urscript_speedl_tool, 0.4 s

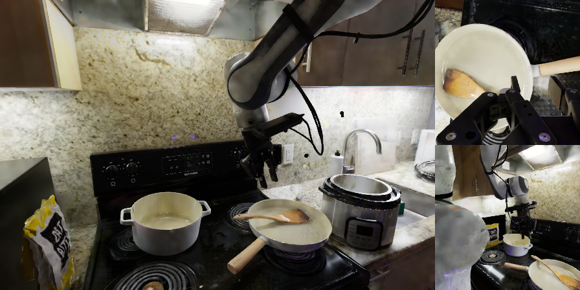R 144 244 570, 28 96 -3, -83 22 -52, 40. Camera 490, 0 23 97, 100 2 0

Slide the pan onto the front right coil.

speedl(in_tool([-0.086, 0.048, 0.045, 0.06, -0.11, 0.17]), a=5)
rq_move(140)
